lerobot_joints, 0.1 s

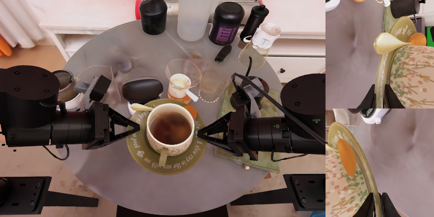R joints 74 66 31 -2 1 87, 100 -74 134, 25 76 -60, -12 -59 -80, 9. L joints -67 65 26 6 7 -72, 115 80 135, 22 -82 -53, -10 -56 82, 9. Camera -32 19 460, 51 -1 -86, -1 -100 1
{"right_j1.pos": 73.6, "right_j2.pos": 65.9, "right_j3.pos": 31.0, "right_j4.pos": -1.8, "right_j5.pos": 1.3, "right_j6.pos": 87.3, "right_grip.pos": 10, "left_j1.pos": -67.0, "left_j2.pos": 64.6, "left_j3.pos": 26.2, "left_j4.pos": 6.3, "left_j5.pos": 6.7, "left_j6.pos": -72.1, "left_grip.pos": 9}

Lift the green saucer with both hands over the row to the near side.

{"right_j1.pos": 73.9, "right_j2.pos": 72.3, "right_j3.pos": 25.3, "right_j4.pos": 9.9, "right_j5.pos": 1.4, "right_j6.pos": 86.3, "right_grip.pos": 0, "left_j1.pos": -67.0, "left_j2.pos": 71.9, "left_j3.pos": 21.3, "left_j4.pos": 16.3, "left_j5.pos": 6.7, "left_j6.pos": -72.2, "left_grip.pos": 0}
